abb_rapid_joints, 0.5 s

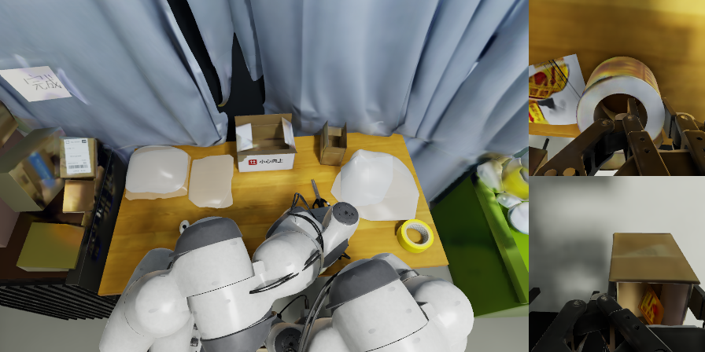R joints 125 19 -13 -170 21 191 1, -48 1 -25, 10 9 -99, -100 1 -10, 67. L joints 72 -27 -141 -131 -32 148 124, 213 -174 42, 1 0 -100, 18 -98 0, 26. Camera -120 28 1127, 51 0 -86, 1 -100 0
T_ROB_R: MoveAbsJ [124.6,18.5,-13.3,-169.6,20.6,190.8,1.1], vmax, fine, tool0;
T_ROB_R: g_MoveTo 66.5;
T_ROB_L: MoveAbsJ [71.6,-27.2,-140.7,-131.0,-32.1,147.8,124.4], vmax, fine, tool0;
T_ROB_L: g_MoveTo 26.1;

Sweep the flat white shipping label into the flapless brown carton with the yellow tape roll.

T_ROB_R: g_MoveTo 66.2;
T_ROB_L: MoveAbsJ [69.6,-20.8,-138.6,-141.0,-30.0,152.7,127.2], vmax, fine, tool0;
T_ROB_L: g_MoveTo 26.3;
